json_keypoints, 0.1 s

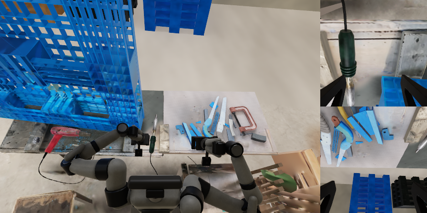R 276 -246 335, 55 2 -84, -1 100 1, 89. L 339 101 153, 9 -1 -100, 2 100 -1, 65. Camera -133 -11 1250, 57 -1 -82, 1 -100 1
{"right": {"points": [210.8, -248.2, 435.6, 277.1, -301.1, 334.6, 275.7, -191.7, 335.7]}, "left": {"points": [328.4, 102.7, 272.1, 340.1, 143.2, 152.0, 338.5, 58.6, 153.1]}}

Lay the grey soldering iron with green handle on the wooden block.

{"right": {"points": [210.8, -248.2, 435.6, 277.1, -300.9, 334.6, 275.7, -191.8, 335.7]}, "left": {"points": [331.7, 92.1, 270.4, 346.5, 131.7, 150.4, 343.5, 47.1, 152.0]}}
